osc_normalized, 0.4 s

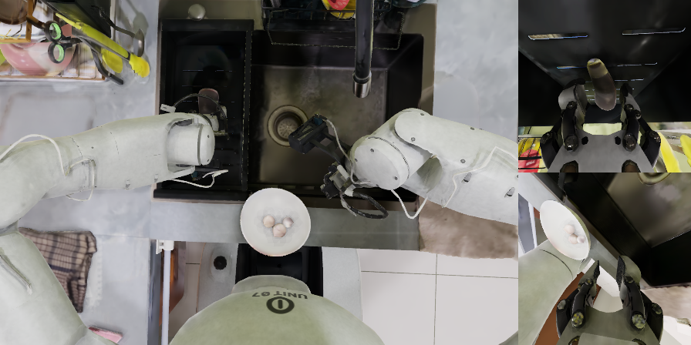R 279 -94 315, -23 26 -94, 63 -69 -34, 30. L 428 184 170, 33 1 -94, 2 100 1, 56. Camera 295 7 1075, 0 6 -100, 3 -100 -6

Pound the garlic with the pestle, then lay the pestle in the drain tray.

[0.000, 0.000, 0.000, 0.000, 0.000, 0.000, 0.50, -0.003, 0.002, 0.230, 0.002, 0.000, -0.002, 0.06]
